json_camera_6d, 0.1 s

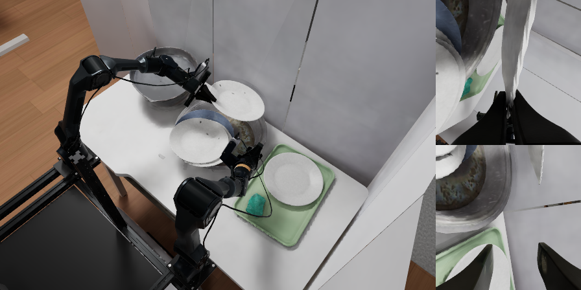R 124 26 1211, 34 -44 83, 44 -71 -55, 41. L -19 -168 1292, 81 57 13, 54 -66 -53, 5. Camera 1198, 0 -55 -83
{"right": {"position": [0.124, 0.026, 1.211], "rotation": [-0.834, -0.550, 0.045, 0.438, -0.709, -0.553], "gripper": 0.041}, "left": {"position": [-0.019, -0.168, 1.292], "rotation": [0.213, -0.499, 0.840, 0.540, -0.657, -0.527], "gripper": 0.005}}

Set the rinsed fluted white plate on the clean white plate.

{"right": {"position": [0.118, 0.023, 1.215], "rotation": [-0.875, -0.483, 0.040, 0.376, -0.729, -0.572], "gripper": 0.040}, "left": {"position": [0.008, -0.145, 1.284], "rotation": [0.321, -0.523, 0.790, 0.507, -0.609, -0.610], "gripper": 0.000}}
